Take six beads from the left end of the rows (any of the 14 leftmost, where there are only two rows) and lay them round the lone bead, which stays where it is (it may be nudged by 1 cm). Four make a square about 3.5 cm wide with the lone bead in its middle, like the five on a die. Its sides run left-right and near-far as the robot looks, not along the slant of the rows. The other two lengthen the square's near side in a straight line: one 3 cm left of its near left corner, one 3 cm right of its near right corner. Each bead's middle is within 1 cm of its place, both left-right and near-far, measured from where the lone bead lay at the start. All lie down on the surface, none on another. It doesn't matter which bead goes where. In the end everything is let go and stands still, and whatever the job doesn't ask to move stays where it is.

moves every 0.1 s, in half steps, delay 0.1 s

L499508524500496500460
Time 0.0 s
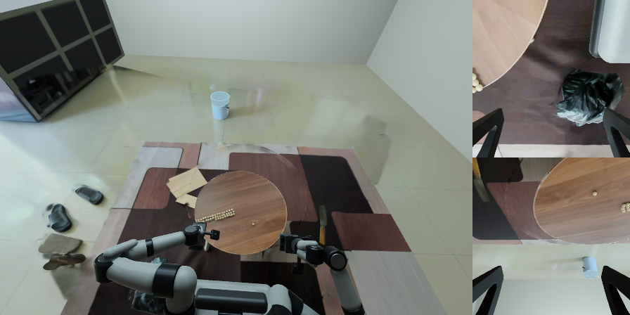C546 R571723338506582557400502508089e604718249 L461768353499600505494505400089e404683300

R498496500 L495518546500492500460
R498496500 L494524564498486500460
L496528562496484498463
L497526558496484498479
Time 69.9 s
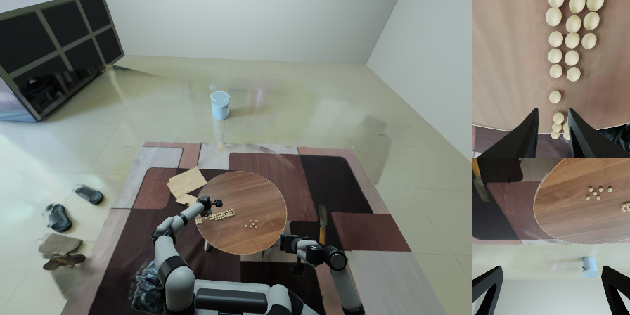C546 R571723338506582557400502508089e604718249 L463795403500600501531501405026e434706331

L500516496
L500516498
L502514500
L504510500
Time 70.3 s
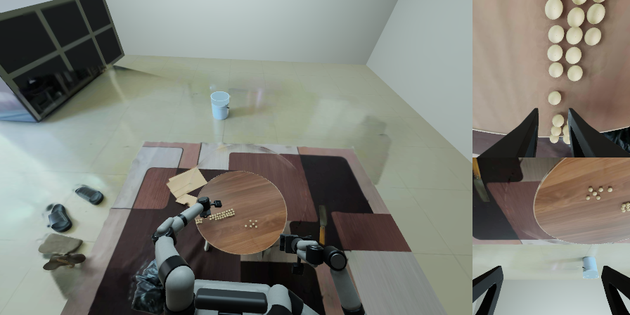C546 R571723338506582557400502508089e604718249 L462797403500600500531500405026e435707331

L502506500
hold
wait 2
L502506500
L502510500
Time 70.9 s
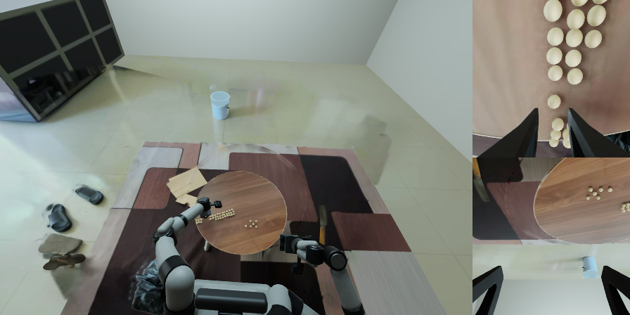C546 R571723338506582557400502508089e604718249 L462798403501600500531499405026e435708331

L502514498
L500514500
L500514500
L500514500
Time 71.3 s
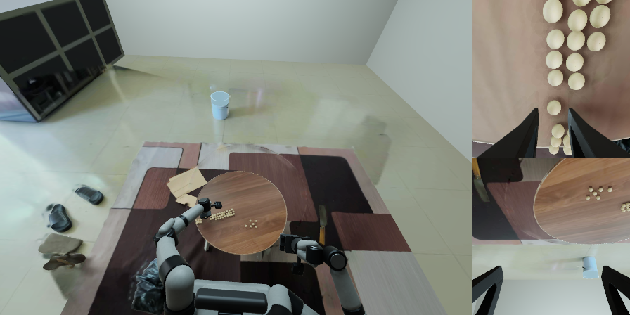C546 R571723338506582557400502508089e604718249 L462800403501600500531499405026e436709331

L502514498
L502512498
L502508500
L502504502
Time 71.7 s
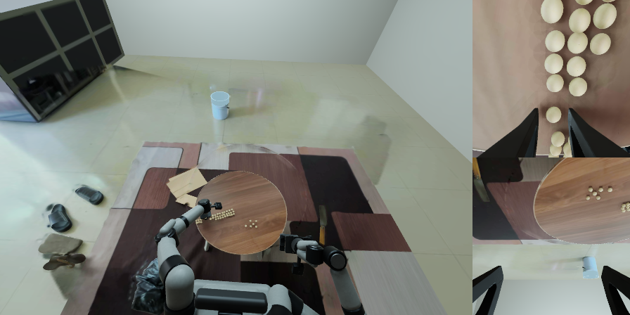C546 R571723338506582557400502508089e604718249 L462803402501600500531499405026e437711331

hold
hold
hold
hold
L500500500500498500480
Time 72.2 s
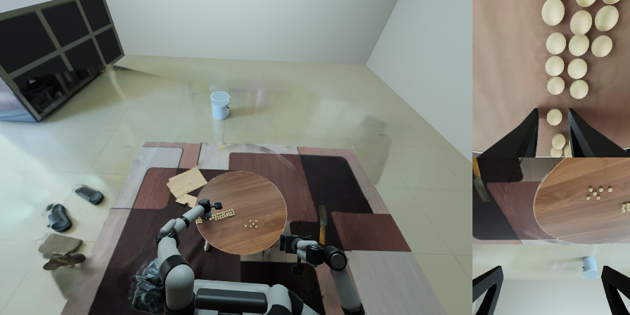C546 R571723338506582557400502508089e604718249 L462803403501600500531499405026e437711331

L500500500500498500480
L500500498498500500491
hold
hold
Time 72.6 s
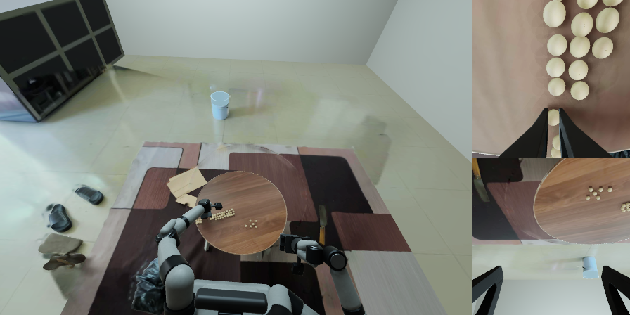C546 R571723338506582557400502508089e604718249 L462803403501600500531500405009e437711331

hold
L498478498
L498456498
L500462502
L502484500
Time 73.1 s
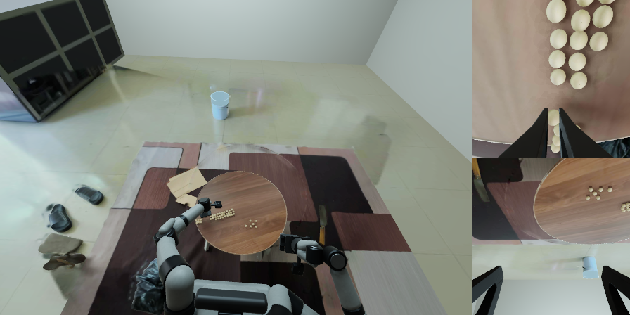C546 R571723338506582557400502508089e604718249 L462798404500600500531500405009e436709331

L504502492
L503506490
L503504490
L504502494
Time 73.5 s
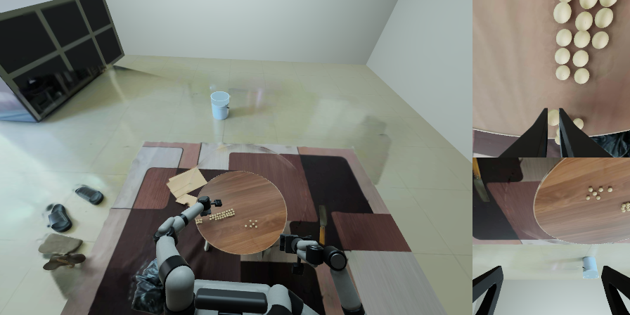C546 R571723338506582557400502508089e604718249 L462797404500600501531501405009e436708331

L502502496
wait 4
L516484497
L532466494502500500500
L556468495504500498500
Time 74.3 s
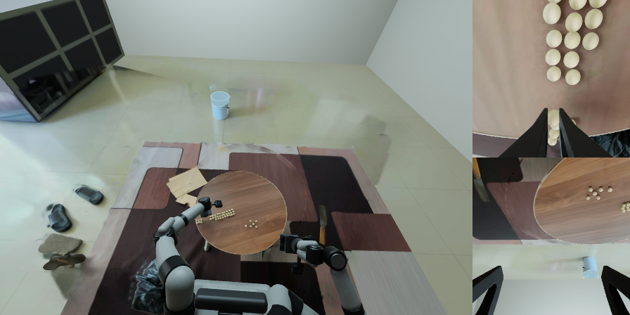C546 R571723338506582557400502508089e604718249 L464797402500600499532499405009e436707331

L568474500506500498500
L564486498506500498500
L576492493506502498500
L574496494506502498500
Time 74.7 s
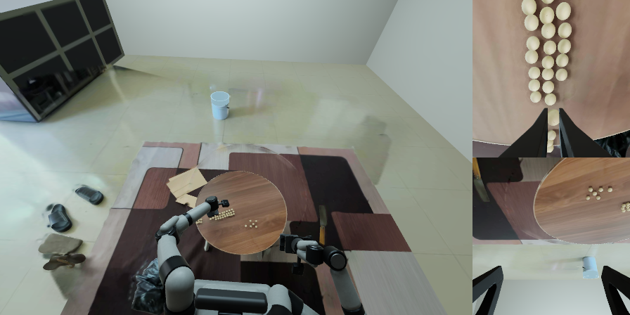C546 R571723338506582557400502508089e604718249 L475792400502600501533500406009e438707332

L580500491506502498500
L554498495
L554498495
L560498496506500498500
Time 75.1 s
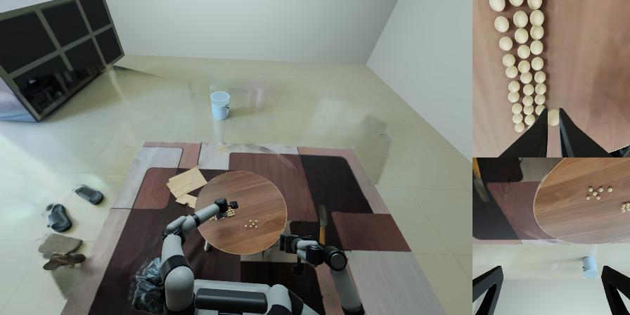C546 R571723338506582557400502508089e604718249 L488792398503600503532501405009e443710334

L578498493508502498500
L554500497
L554496499506502498500
L560496498508500498500
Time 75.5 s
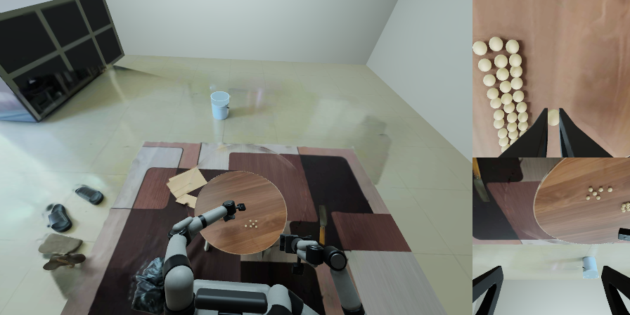C546 R571723338506582557400502508089e604718249 L499792395504600504531503405009e449712335

L576498495508500498500
L554494501506500498500
L548492505506498498500
L550496505508496500500
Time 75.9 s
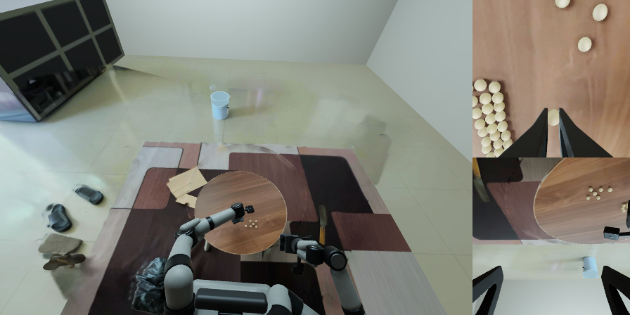C546 R571723338506582557400502508089e604718249 L512792393507600506531503405009e456715335

L572498500508500498500
L558494499506502498500
L548492505508500500500
L550496505508496500500
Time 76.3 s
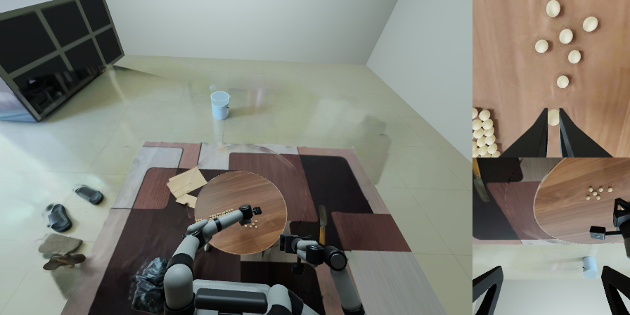C546 R571723338506582557400502508089e604718249 L523792391508599508531505405009e464717335

L570498498508498498500
L554494499506500498500
L550494501e546490499
L554498503506498500500e556488497
